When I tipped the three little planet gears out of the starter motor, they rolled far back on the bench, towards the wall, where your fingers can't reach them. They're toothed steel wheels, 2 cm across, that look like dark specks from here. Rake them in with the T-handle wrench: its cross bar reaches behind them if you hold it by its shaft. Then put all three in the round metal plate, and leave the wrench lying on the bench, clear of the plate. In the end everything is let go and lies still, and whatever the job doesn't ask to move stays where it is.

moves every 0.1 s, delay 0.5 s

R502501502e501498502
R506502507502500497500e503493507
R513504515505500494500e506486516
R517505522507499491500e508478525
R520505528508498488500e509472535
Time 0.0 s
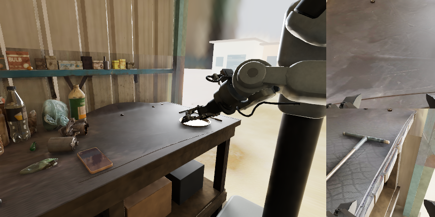C515 R638555533428557540546496589090e757489441 L527555410457559569586502551090e630512309

R518502534511497488500e508467544
R512499539512496488500e504463552
R505498540513494487500e499463560
R491493541515492489500e493464567
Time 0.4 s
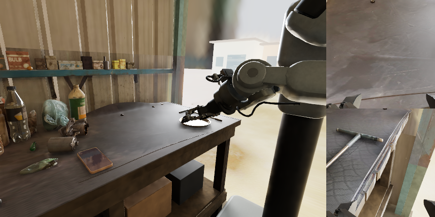C515 R641555538431558543546489588090e758485445 L527555410457559569586502551090e630512309

R477493539515490492500e485468572
R461494533514489495500e476475576
R446497525513488498500e468484578
R431501513510488501500e460495578
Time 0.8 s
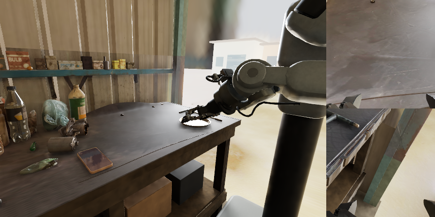C515 R648555553440561551540468586090e760473462 L527555410457559569586502551090e630512309

R421505501508488505500e453508575
R413509488505489510500e448522568
R413515477502491512500e445535560
R415518467498494515500e445547549
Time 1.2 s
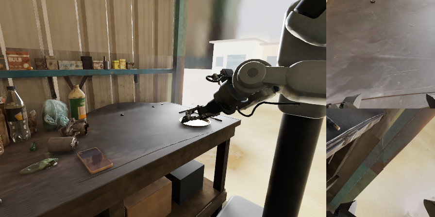C515 R638550570439554558527445579090e753462490 L527555410457559569586502551090e630512309

R422521459495497517500e446557537
R431524455492500518500e449565523
R443527454489504518500e453570510
R455529455486507517500e459571497
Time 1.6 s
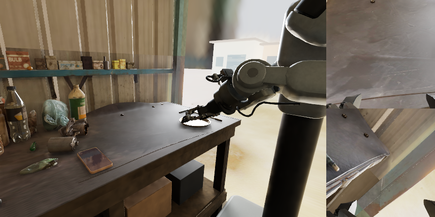C515 R603550571425537555524438575090e733468519 L527555410457559569586502551090e630512309

R467531457485509515500e465570486
R478533462484512513500e471566477
R488535466484514511500e476561471
R496535469484514509500e481554467
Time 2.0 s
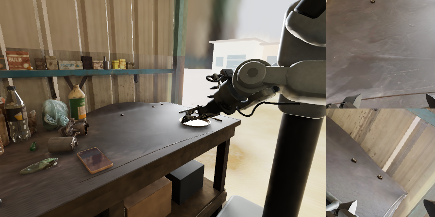C515 R579555560419522554538450578090e716487530 L527555410457559569586502551090e630512309

R502534472485513507500e486545466
R506531476487513505500e489537468
R507527480490511503500e491529472
R505520484492508502500e494521478
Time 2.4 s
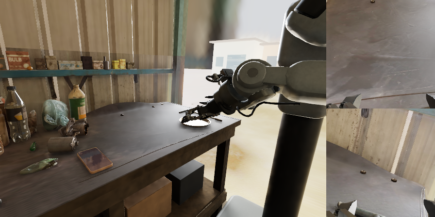C515 R567567545425517564561478576090e702515524 L527555410457559569586502551090e630512309

R504512491495505502500e498512487
R502505496e499505494
R501502500
hold
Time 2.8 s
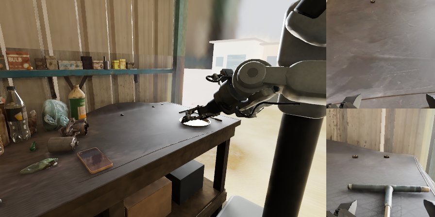C515 R569577537435522573574495567090e697530514 L527555410457559569586502551090e630512309

hold
hold
R501503500500500500460
R502505500501500500460
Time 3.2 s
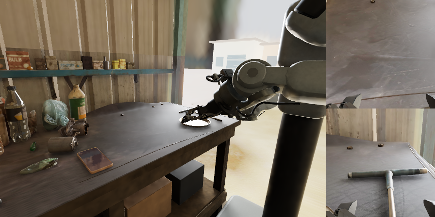C515 R570581533439525575578500563090e696534508 L527555410457559569586502551090e630512309

R502506499501500499460
R501506498500499499469
R501505499500499500481e505504493
R503507499500500500491e506504491
R504509499
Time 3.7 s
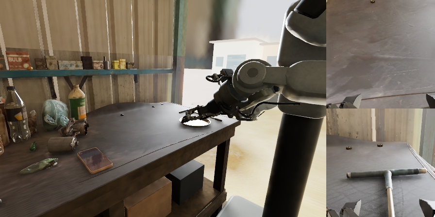C515 R570582534439525575578500563070e696535508 L527555410457559569586502551090e630512309

R501505499
R500504500
R500505499
R500506499
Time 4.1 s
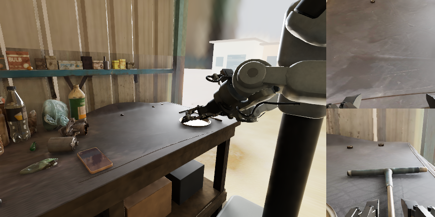C515 R571584534439525575578499563030e697535507 L527555410457559569586502551090e630512309

R500507499
R500507499e502504493
R500507498e502505492
R501508499
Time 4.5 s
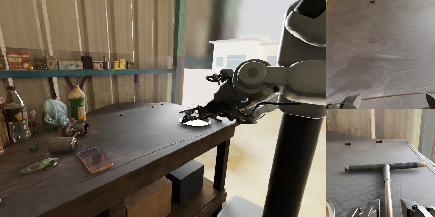C515 R571586534439525575578500563030e697536506 L527555410457559569586502551090e630512309

R500507499
R500507499
R500509499
R500500500500500500500
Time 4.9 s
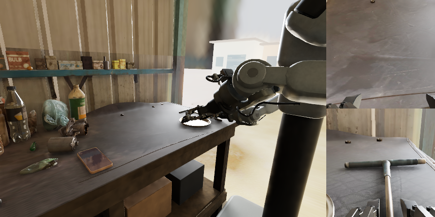C515 R571588534439525575578500563030e697537504 L527555410457559569586502551090e630512309

R500500500
R501500500
hold
hold
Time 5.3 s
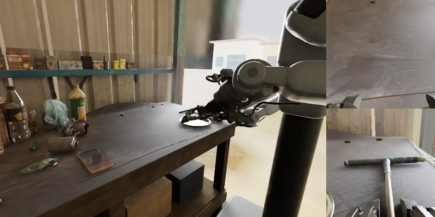C515 R571589534439524576578500563030e697538503 L527555410457559569586502551090e630512309

hold
hold
R500501500500500500470
R500502500499500499470
